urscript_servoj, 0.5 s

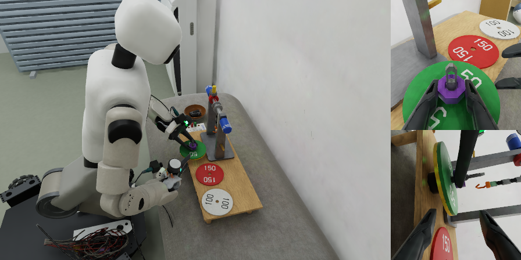R joints 4 -31 34 0 -64 -26 -21, 178 -69 103, 66 75 -3, 21 -14 97, 46. L joints -22 26 -58 -2 -21 4 2, 215 -6 111, 57 -75 -34, -80 -60 0, 26. Camera 41 -712 827, 19 73 -66, 97 -25 0
servoj([0.0753, -0.5339, 0.5923, 0.0074, -1.1163, -0.4554, -0.3657]) # right
rq_move(0) # right
servoj([-0.3802, 0.4469, -1.0104, -0.0313, -0.3712, 0.0761, 0.0414]) # left
rq_move(112) # left

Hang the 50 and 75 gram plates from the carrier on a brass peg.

servoj([-0.0015, -0.5105, 0.6231, 0.1481, -1.3493, -0.6235, -0.3527]) # right
rq_move(255) # left
